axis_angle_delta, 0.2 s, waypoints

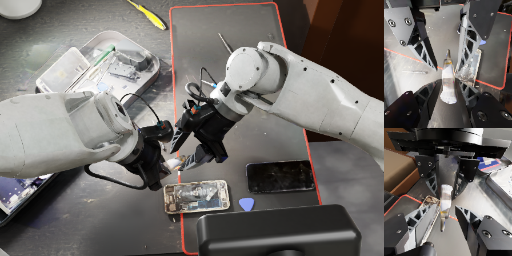R 389 68 87, -26 59 -76, 91 40 0, 40. L 373 109 80, 13 -40 -91, -94 -33 1, 27. Camera -38 73 910, 52 -3 -86, -6 -100 0

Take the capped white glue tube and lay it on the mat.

right position: 0.0 0.0 -0.9; rotation: -0.31 0.29 -0.91 0.2; gripper: 4.0
left position: 0.0 0.0 0.0; gripper: 1.7
